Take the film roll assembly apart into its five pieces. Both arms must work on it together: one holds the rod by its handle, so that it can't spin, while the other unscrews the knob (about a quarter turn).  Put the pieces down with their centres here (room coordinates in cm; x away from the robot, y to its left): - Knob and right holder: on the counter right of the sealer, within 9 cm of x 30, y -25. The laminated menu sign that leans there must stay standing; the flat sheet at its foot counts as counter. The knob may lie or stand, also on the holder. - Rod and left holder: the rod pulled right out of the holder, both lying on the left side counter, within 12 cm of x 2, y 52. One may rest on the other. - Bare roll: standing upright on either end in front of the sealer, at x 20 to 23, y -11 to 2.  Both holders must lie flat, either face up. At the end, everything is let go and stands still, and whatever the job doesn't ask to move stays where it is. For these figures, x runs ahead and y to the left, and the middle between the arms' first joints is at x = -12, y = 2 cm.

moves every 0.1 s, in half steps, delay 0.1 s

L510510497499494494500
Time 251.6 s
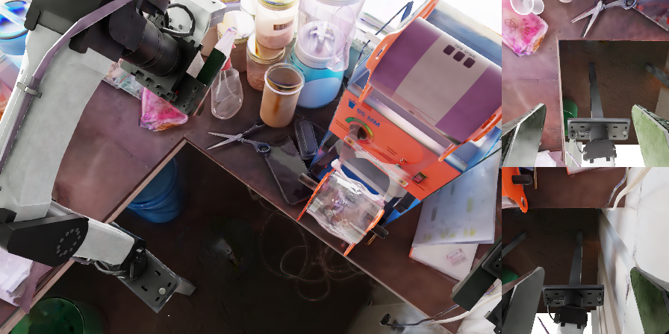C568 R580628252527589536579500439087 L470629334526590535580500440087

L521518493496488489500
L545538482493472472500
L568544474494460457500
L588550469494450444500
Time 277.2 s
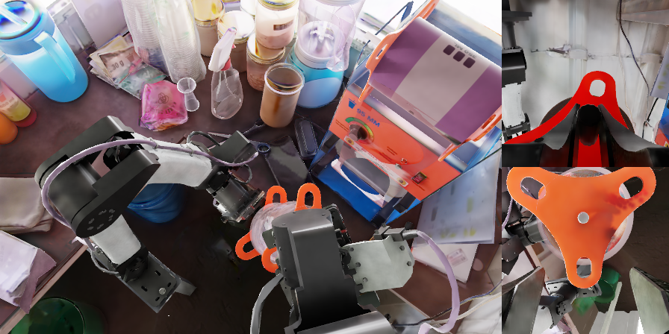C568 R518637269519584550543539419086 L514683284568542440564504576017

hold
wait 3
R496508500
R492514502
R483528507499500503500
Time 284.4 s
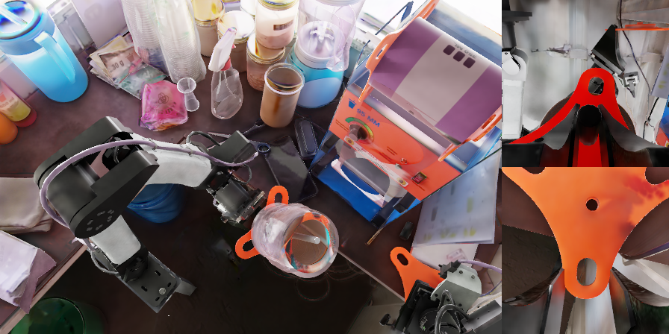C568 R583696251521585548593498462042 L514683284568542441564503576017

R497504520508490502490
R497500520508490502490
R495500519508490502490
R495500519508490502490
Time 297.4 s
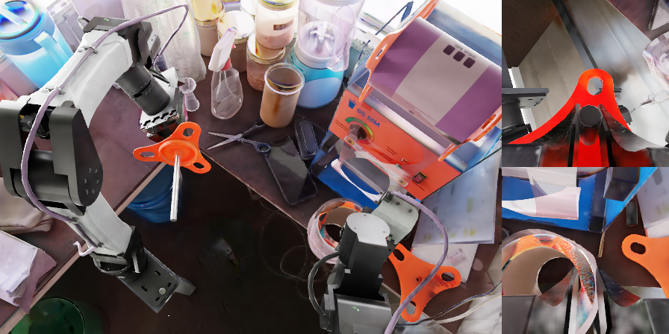C568 R556671287549558566582495443018 L465669326543587476590460516017

R513476527514508497490 L446492502515512526490
R513480523514506497490 L446492502513510527490
R513484520511506496490 L449492503513508527490
R513486516510506497490 L453492499510508526490
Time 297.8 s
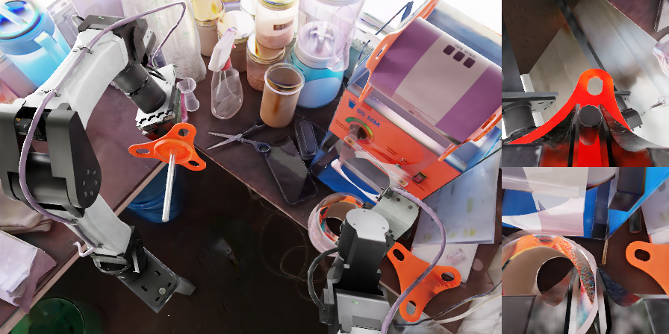C568 R557672289549556567582496442017 L463669327542588479591459510017

R512490514510506497490 L456492495507506526490
R512490509510506497490 L458492494506504527490
R511490508507506496490 L458492494506504527490
R512488505505506497490 L458492494506502527490
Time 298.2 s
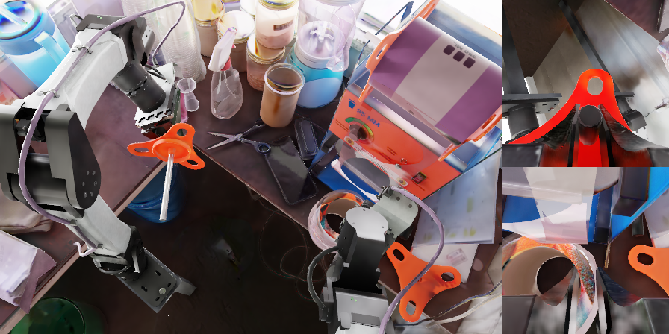C568 R557672290550554568582497442017 L462669328541589481591460508017

R512488505505506497490 L461492492504502523490
R512488505505506497490 L466498489498502522490
R512488505505506497490 L473504488494502517490
R509488504505506497490 L480506488494502515490
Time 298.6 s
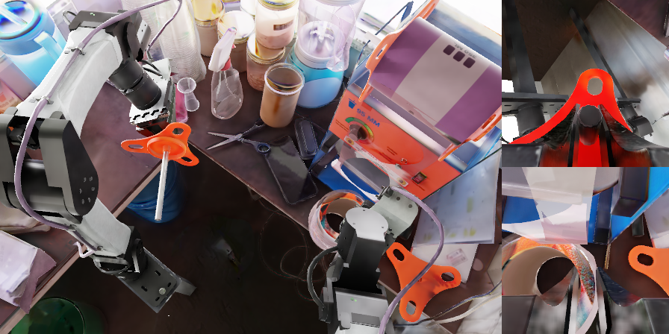C568 R557672291550554568581497442017 L459667328536592485593465506017

R507488505505504497490 L486506492494502510490
R506490503 L491504496497500506490
R505490504 L496504497
R502490503
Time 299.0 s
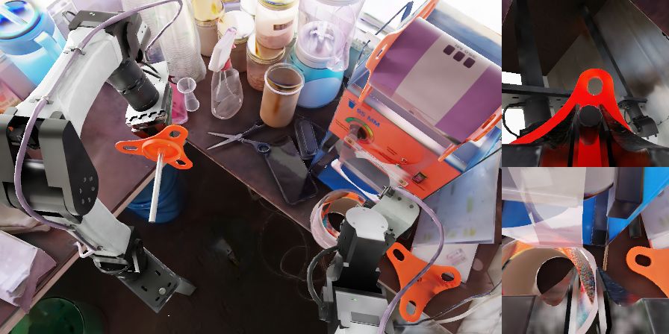C568 R558672291552553567580497440017 L457667327531594483595470506017

R500492504
R500492504
R497492504
R497494504
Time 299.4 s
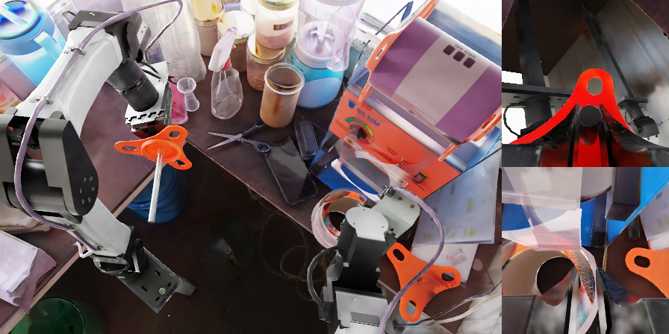C568 R558672291552553567580497440017 L457667327530594483595470506017

R499496503
R498496501
R498496501
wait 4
R498498501 L490504510500502504490
R498500501 L477506520503502510490
R497502499 L454510537506504519490
R499504498 L431510552509506529490
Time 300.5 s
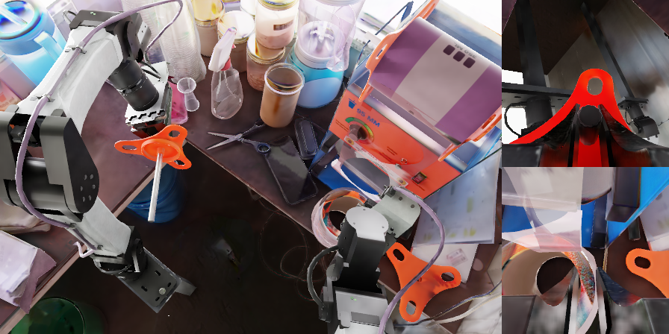C568 R558671291552552567580497440017 L456668328529594482596472506017

R498506497 L426510555511510533490
R498508497 L418512555511512535490
R498508497 L416512554512512537490
R498506497 L411512559513512539490
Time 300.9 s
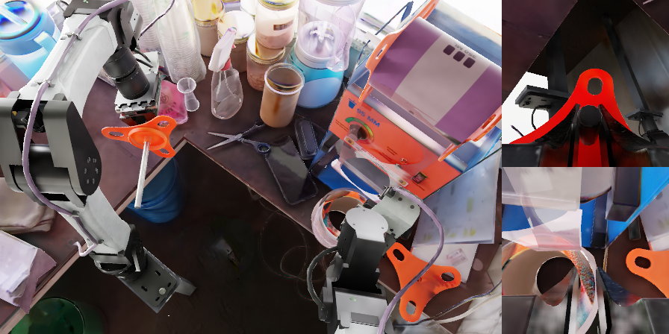C568 R558672291552552567580497440017 L447670336516598486599484503017

R499506498500500500517 L406512562516518541490
R498506497500500500517 L405514567520524544490
R498506497498500501516 L424512556520522537490
R498518488492500502500 L428512556522528536490
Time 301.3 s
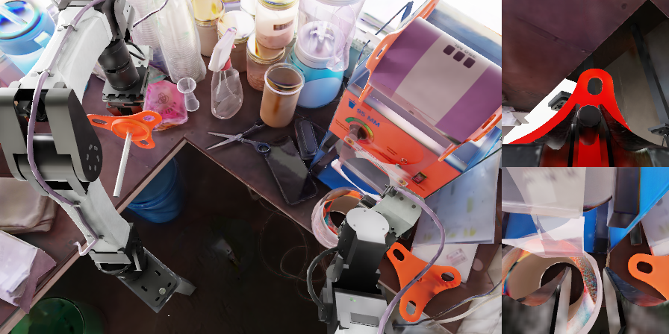C568 R559670292553549570580500440033 L436672342501599489600499496017

R496526484488500502500 L428512556525536536490
R495516482488500502500 L424514556528542537490
R494508481488500502500 L420516554529544539490
R490482474489500501500 L418508555532546542490
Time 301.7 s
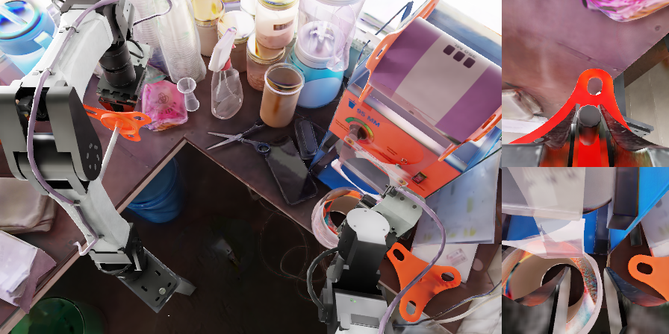C568 R559670292553549569580499440034 L429675347488599497598511481017

R488456470494500501500 L418496562538548543490
R493438454 L420488565540546542490
R500434438 L422486569540544542490
R503456439494502501500 L434482562534534536490
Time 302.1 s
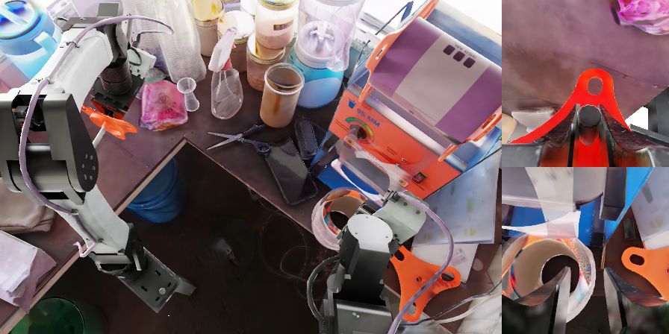C568 R557663287552549570580500441034 L420680350476597510589526462017

R505472431489500501500 L438480562533532534490
R512482422488500502500 L440476561535530533490
R515480412488498502500 L438476557535530533490
R510478407488496502500 L444476556535526531490
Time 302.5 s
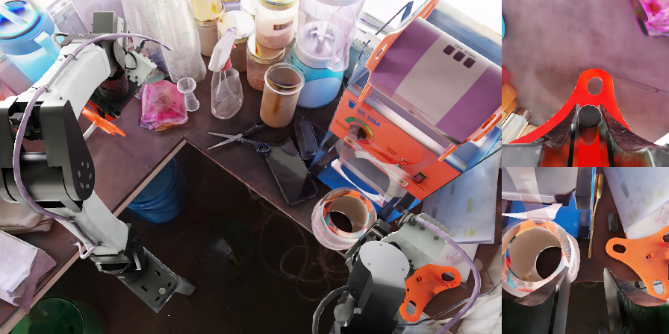C568 R559656277554548570579501438034 L414683354471594520579535451017

R505486406485492502500 L451476560536522528490
R501496415482490501500 L457476558535518526490
R498498430482490501500 L467484555534512520490
R494500444483488503500 L477500554534506511490
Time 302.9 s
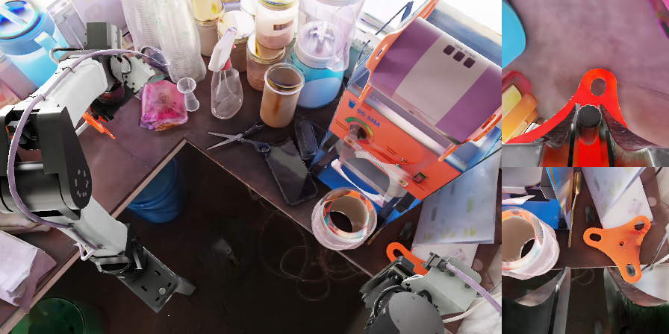C568 R562651264556546569577502436034 L410684357468590530571544445017

R491502464486488503500 L489510550534504504490
R489500481489490501500 L498520545534502495490
R487498493491490500500 L509516541533502489490
R490496499493492499500 L520514539532502480490
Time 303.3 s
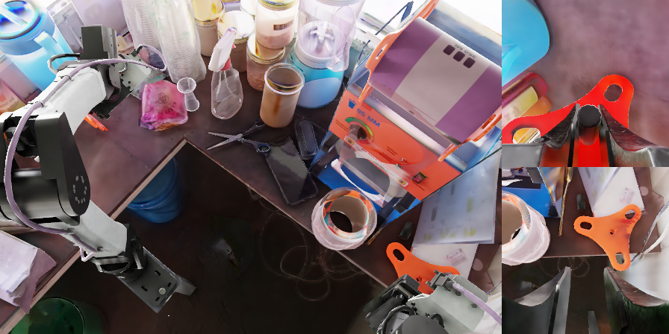C568 R562651258555550567578500437034 L406683360463584540568554450017

R495494498494492501500 L529504536534504474490
R495492498496492500500 L537492537537504468490
R496494500496494500500 L541476537541504463490
L538462539545504461490
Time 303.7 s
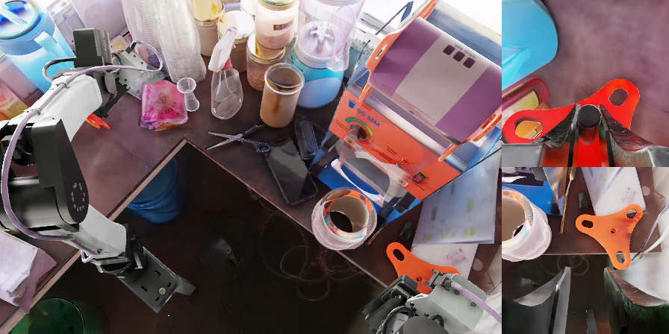C568 R561650258553550568579499439034 L407683362467581548572554456017

L528446537550502463490
L518428540554500465490
L510412543559496470490
L505402545562496472490
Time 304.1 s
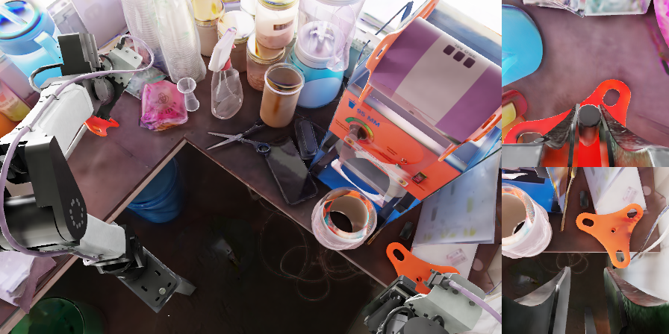C568 R561650257552551568580498440034 L411681361484580557582543463017

L498400542563496474490
L494400538563494474490
L483398528566494475490
L474398519569494473490
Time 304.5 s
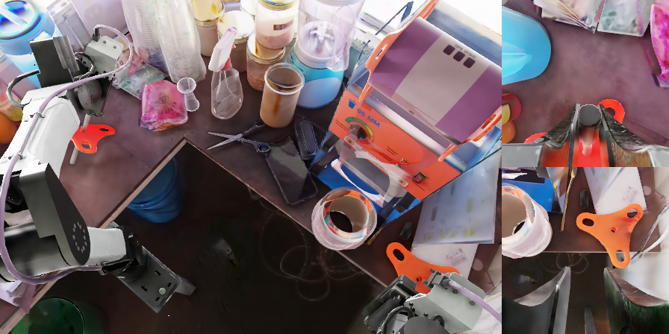C568 R561650258552551568580498440034 L411674361492571570591534475017

L465394508569496473490
L463390507570498474490
L475384516564502480490
L488382523557504487490
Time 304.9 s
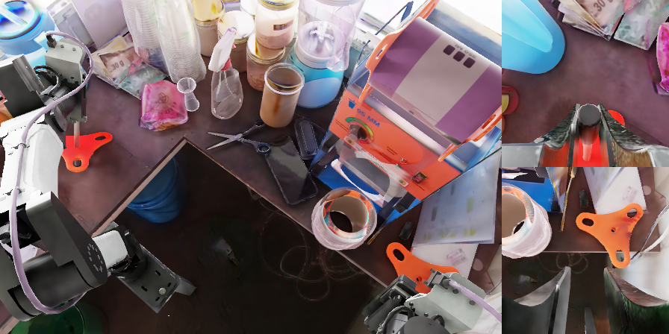C568 R561650258552551568580498440034 L404667357496556583597521490017

L507384533544508496490
L514384533532510505490
L523400524516512507490
L528418509502514508490
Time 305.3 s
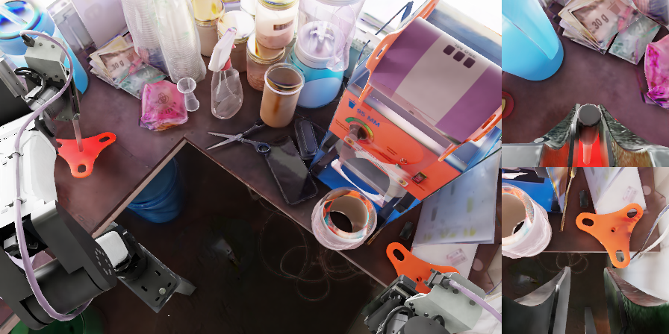C568 R561650258552551568580498440034 L405661357501549587599512492017

L541450491486518508490
L545480475473520506490
L544496468467520507490
L541506466463520507490
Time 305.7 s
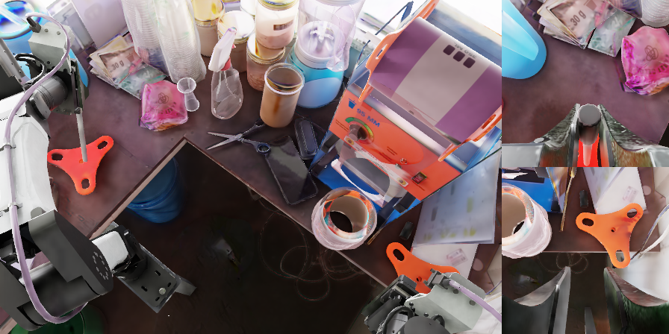C568 R561650258552551568580498440034 L413657354510559580598507482017

L537516463460520506490
L534520463458518507490
L531522465459520509490
L530522467461520513490
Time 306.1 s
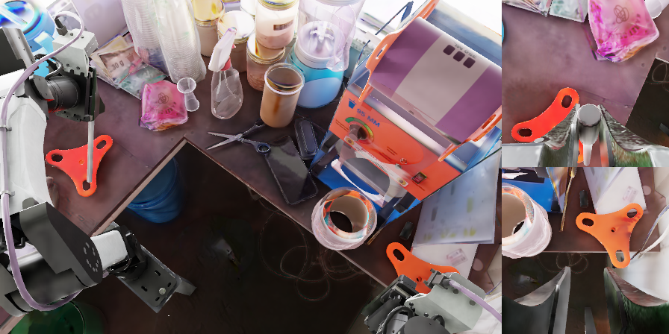C568 R561650258552551568580498440034 L421662347520577561595498470017

L522526474465524519490
L518528479468528525490
L510530485471530530490
L506532490473532533490
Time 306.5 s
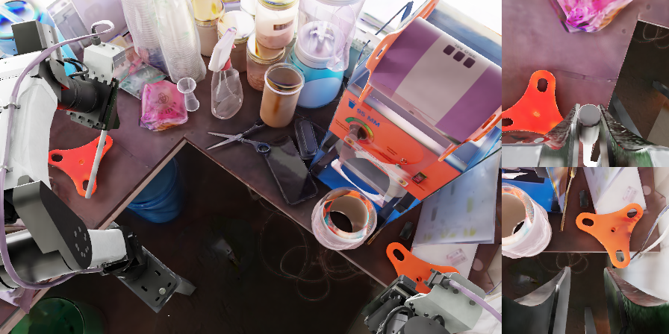C568 R561650258552551568580498440034 L428668341524589538591493459017

L504530491476532534490
L500526496477530533490
L494518501486524528490
L491514505490520526490
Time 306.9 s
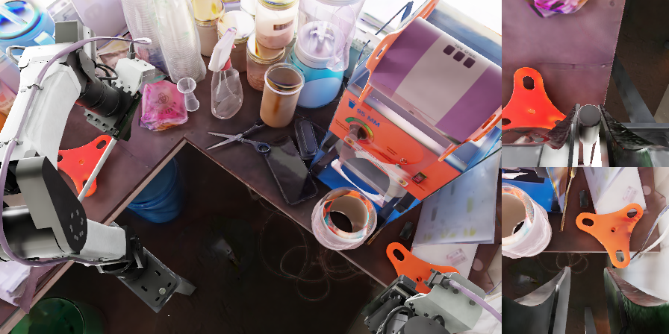C568 R561650258552551568580498440034 L432674337519596518583494445017

L491510505492518523490
L492508507493518520490
L492508507495516519490
L491504509496514518490
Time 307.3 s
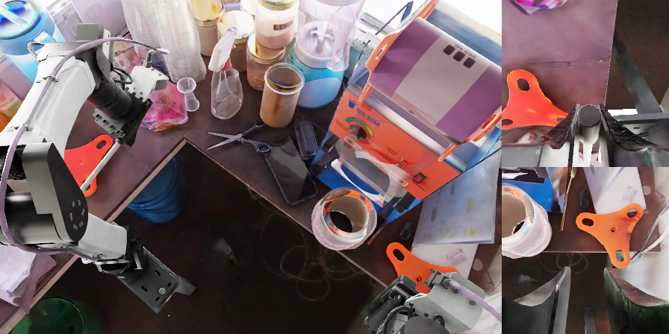C568 R561650258552551568580498440034 L433678336514599508578495438017

L494504510495514516490
L493508508494514517490
L491504509497512515490
L490498510501508513490
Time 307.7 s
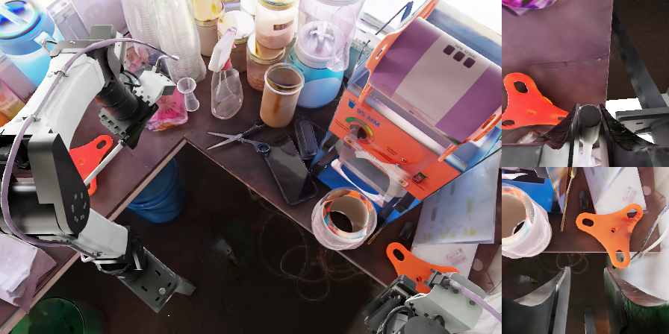C568 R561650258552551568580498440034 L434680335510599503575494435017

L488494511503506510490
L489494513503506510490
L489494513505506509490
L489492513505506509490
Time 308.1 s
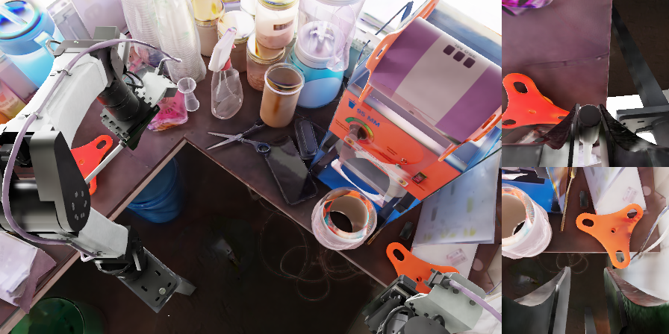C568 R561650258552551568580498440034 L434680335509600502575495434017

L491494512504504507490
L494496510503502505490
L497498506
hold
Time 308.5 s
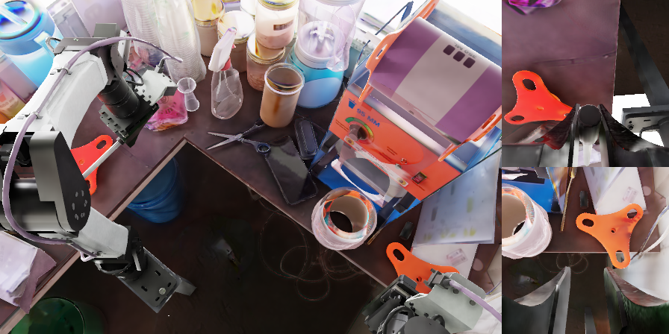C568 R561650258552551568580498440034 L433679336506600504574498432017

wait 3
L499506503502496499490
L498514505502490499490
L494530510502478499490
L488546516502468499490
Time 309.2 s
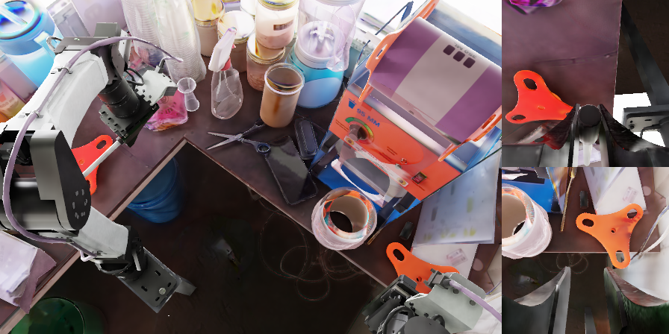C568 R561650258552551568580498440034 L432679336505600503574498433017

L487562521502458499490
L483570519502452499490
L486554512502460499490
L490548510503466501490
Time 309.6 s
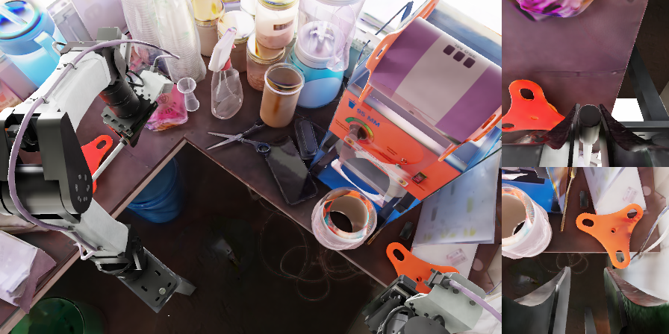C568 R561650258552551568580498440034 L431686339505600503583498445017

L490546510504470500490
L490548506503472501490
L491548500502478499490
L493542499502484499490
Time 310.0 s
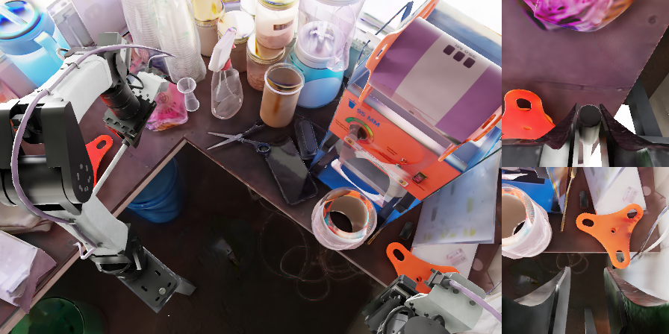C568 R561650258552551568580498440034 L430691341504600504589499454017

L495538498502488499490
L494536497502488499490
L495532496500490500490
L494532494500490500490
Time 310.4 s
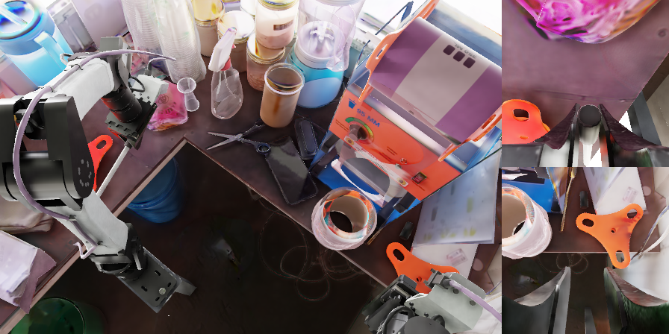C568 R561650258552551568580498440034 L430695341504600505590499457017

L496532493500492500490
L495528491500492500490
L495522491500492500490
L496518493500492500490
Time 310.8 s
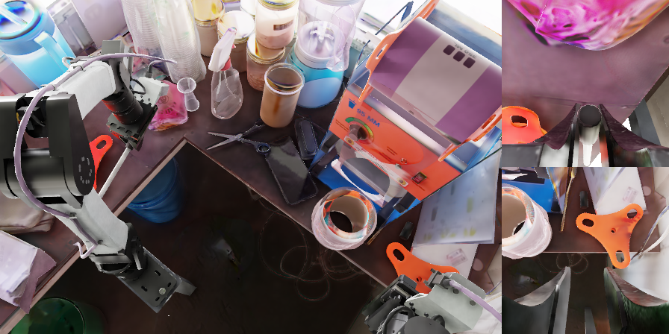C568 R561650258552551568580498440034 L430697342503600505590499457017

L497518490499492498490
L497518490499492498490
L497514490499494498490
L498508497
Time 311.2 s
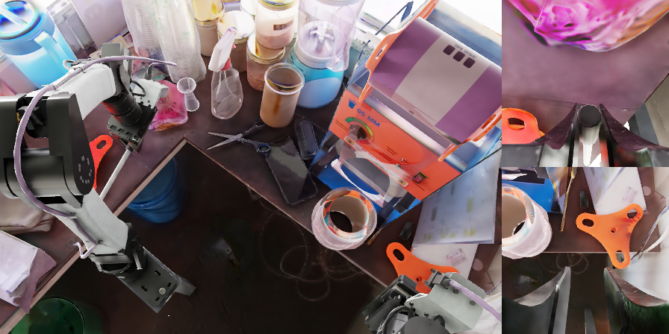C568 R561650258552551568580498440034 L429698341503600505591499459017

hold
hold
hold
hold
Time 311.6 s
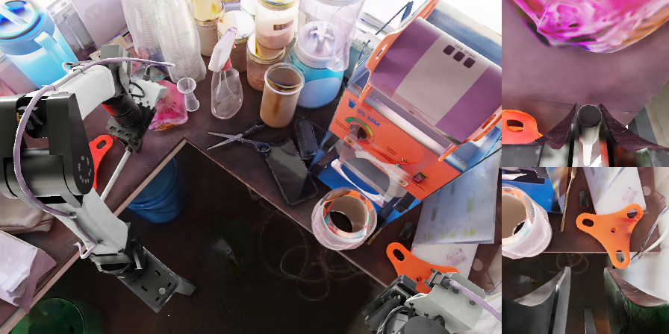C568 R561650258552551568580498440034 L429699341503600506592499460017

hold
L502500499500500500514
L502500499500500500513
L502500499500500500512
hold
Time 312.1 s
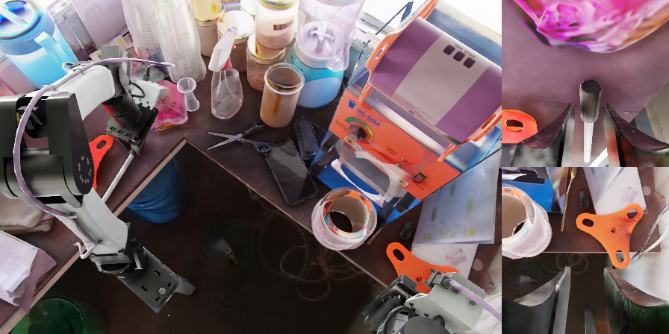C568 R561650258552551568580498440034 L429699341503600505592499460029

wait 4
L500488500
L500478500
L500450500
L500422500
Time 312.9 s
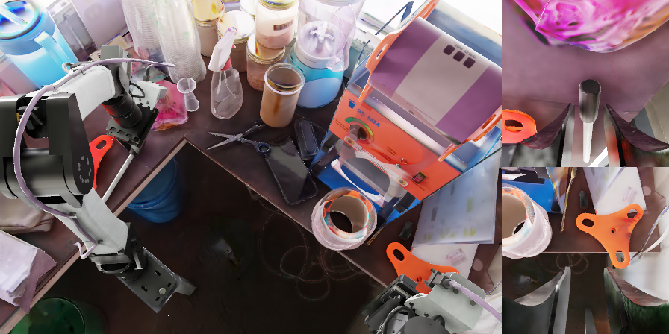C568 R561650258552551568580498440034 L429699340503600505592499461029

L500390504
L500370504
L501364497
L501368486
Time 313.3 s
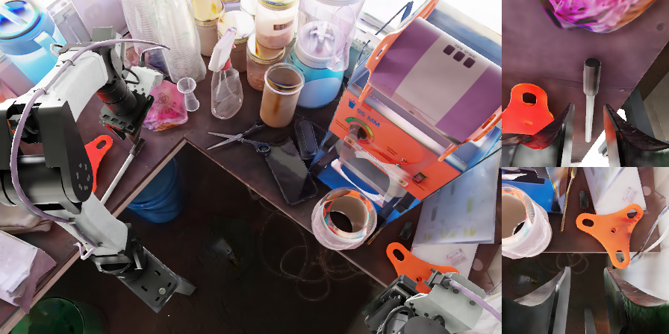C568 R561650258552551568580498440034 L429687343503600507592500461029

L502394478
L502416474493500499500
L502444474493500499500
L503458480
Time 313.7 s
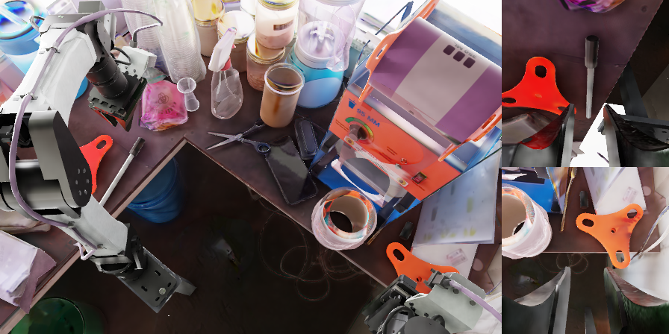C568 R561650258552551568580498440034 L429674343503600506592500461029

L501468486
L501472490
L500472496
L501472497
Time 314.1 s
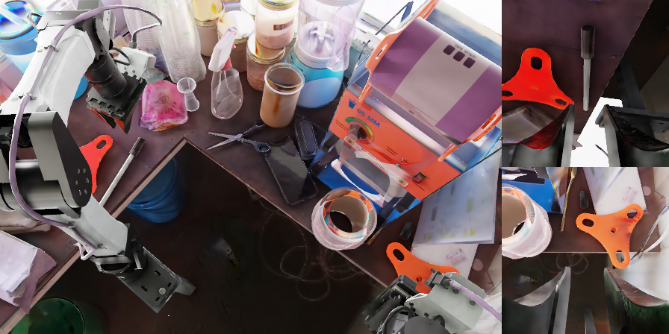C568 R561650258552551568580498440034 L429672341503600503592498461029

L500476500
L501482497
L501490497
hold
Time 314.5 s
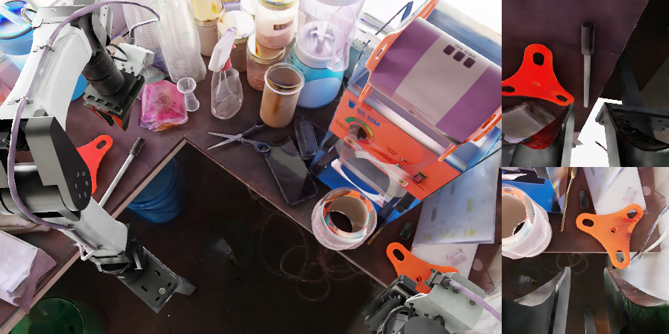C568 R561650258552551568580498440034 L429669341503600505592499461029

hold
hold
hold
hold
